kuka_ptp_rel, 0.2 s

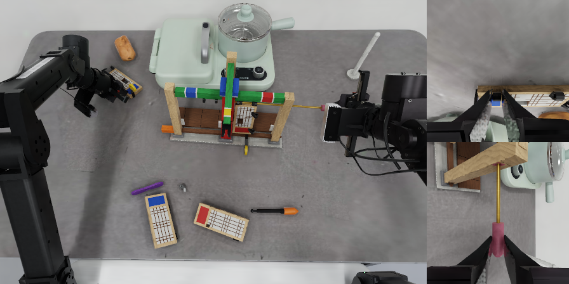R joints 0 73 56 -25 -15 -86, 379 -264 179, 69 22 -69, 71 -5 70, 14. L joints 4 134 107 -38 21 -142, 551 284 23, 39 -31 -87, 62 79 0, 10. Camera -2 -1 702, 49 1 -87, 1 -100 0

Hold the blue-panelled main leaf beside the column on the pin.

R: GRIP(0.0)
L: PTP_REL {A1 -0.24, A2 -1.70, A3 2.46, A4 -4.55, A5 -0.60, A6 0.21}
L: GRIP(0.0)
